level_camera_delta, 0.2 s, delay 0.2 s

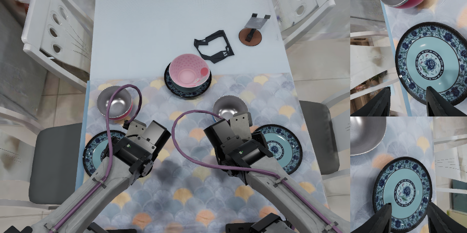R 230 701 202, 55 68 49, 76 -65 3, 35. L -179 699 175, -52 77 38, 77 61 -20, 35. Camera 835, -1 93 37, 100 1 0

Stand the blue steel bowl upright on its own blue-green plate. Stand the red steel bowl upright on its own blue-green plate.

R506513561475507559511 L434517607486478438512
